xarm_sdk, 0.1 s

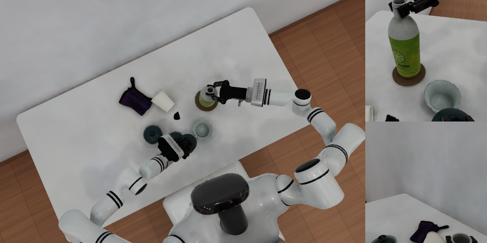R 390 -174 207, 59 76 -25, 79 -61 2, 26. L 261 -9 130, 15 -66 -74, -98 -22 0, 26. Camera 180 49 1402, 13 -6 -99, -46 -89 0
right.set_servo_cartesian([390.3, -173.8, 206.7, 174.4, -75.4, 57.9])
right.set_gripper_position(356)
left.set_servo_cartesian([261.0, -8.8, 129.9, -180.0, -42.2, -77.4])
left.set_gripper_position(350)

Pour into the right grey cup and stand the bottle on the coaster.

right.set_servo_cartesian([393.8, -175.6, 203.3, 177.6, -75.6, 54.4])
right.set_gripper_position(202)
left.set_servo_cartesian([261.2, -8.9, 129.9, -180.0, -42.1, -77.3])
left.set_gripper_position(201)
